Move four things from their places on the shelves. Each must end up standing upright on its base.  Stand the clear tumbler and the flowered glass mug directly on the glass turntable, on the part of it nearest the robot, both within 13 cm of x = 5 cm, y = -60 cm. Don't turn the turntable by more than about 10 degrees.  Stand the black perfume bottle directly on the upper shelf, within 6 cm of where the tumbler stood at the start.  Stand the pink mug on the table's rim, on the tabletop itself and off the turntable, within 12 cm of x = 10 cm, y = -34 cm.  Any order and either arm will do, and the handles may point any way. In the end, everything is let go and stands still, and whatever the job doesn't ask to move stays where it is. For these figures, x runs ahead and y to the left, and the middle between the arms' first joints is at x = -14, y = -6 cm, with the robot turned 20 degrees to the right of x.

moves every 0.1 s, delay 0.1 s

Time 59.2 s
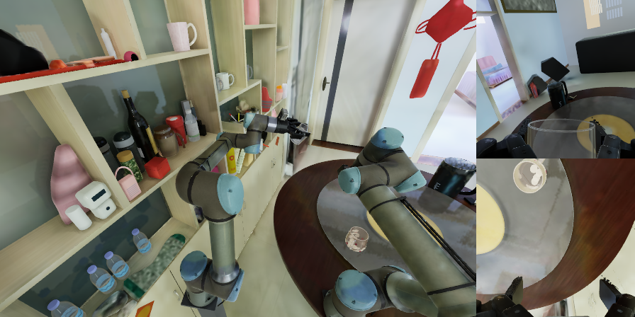C533 R615650414507589544402499518088 L586620465596527495489521403068

L562610467490527495490
L555598469491524495490
L548597461490523493490
L547605451488523490490
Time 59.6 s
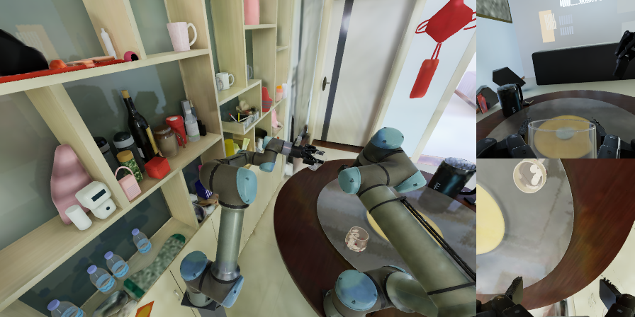C533 R615650414507589544402499518088 L603650455592520468465513407068

L542594456489520492490
L532585454489515491490
L527588449487513490490
L532612433484515486490
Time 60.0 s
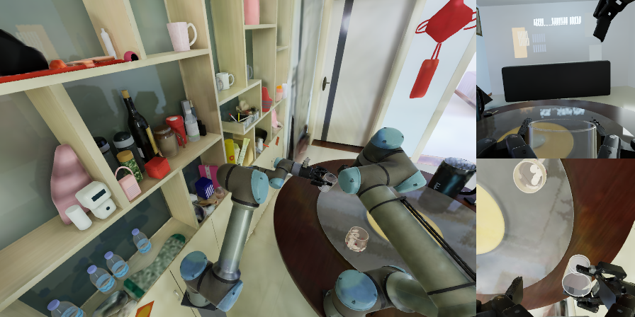C533 R615650414507589544402499518088 L618687435583502444444505418068

L521592443486510489490
L513570456489506492490
L507544472492503495490
L502520487496501498490
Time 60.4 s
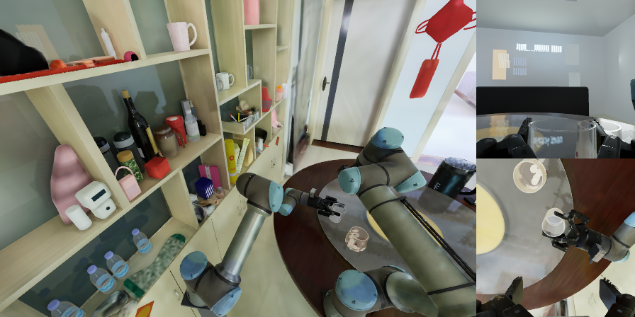C533 R615650414507589544402499518088 L624715418576484437436500423068

L500505497
hold
hold
hold
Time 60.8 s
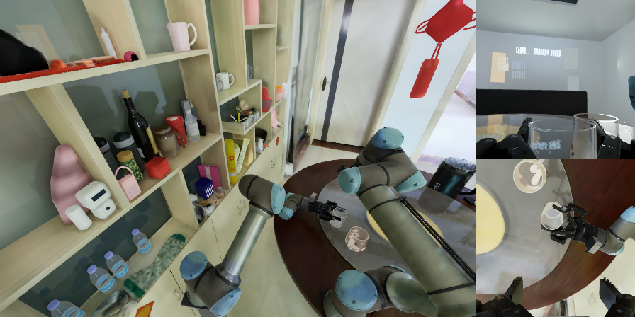C533 R615650414507589544402499518088 L624717417576483437436499423068

L500505500
L500511500
L500513500
L500510500
L500506500
L500504500500500499520
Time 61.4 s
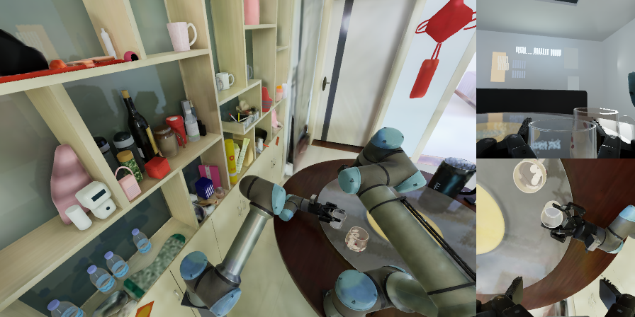C533 R615650414507589544402499518088 L624720417576483437436499423068

L500503500500500499520
L500502500500500500520
L500502500500500500512
L500496500
